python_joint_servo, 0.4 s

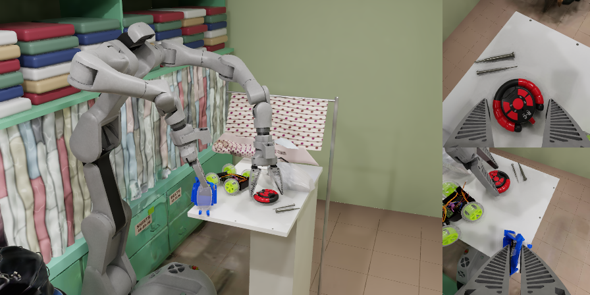R joints 92 -81 -164 -142 117 -37 -42, 377 -211 121, 33 15 -93, 41 -91 0, 20. L joints -31 17 99 -69 -74 57 -12, 579 -38 30, 15 -27 -95, -87 -49 0, 119. Camera 962 -1676 839, -31 89 -34, 94 33 0
right.servo_j([1.607, -1.406, -2.870, -2.478, 2.047, -0.646, -0.725])
right.gripper.move(0.020)
left.servo_j([-0.548, 0.296, 1.735, -1.204, -1.299, 0.995, -0.218])
left.gripper.move(0.119)

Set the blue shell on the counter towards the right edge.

right.servo_j([1.517, -1.207, -2.707, -2.366, 2.171, -0.583, -0.652])
right.gripper.move(0.015)
left.servo_j([-0.592, 0.428, 1.586, -1.393, -1.568, 1.183, 0.083])
left.gripper.move(0.107)
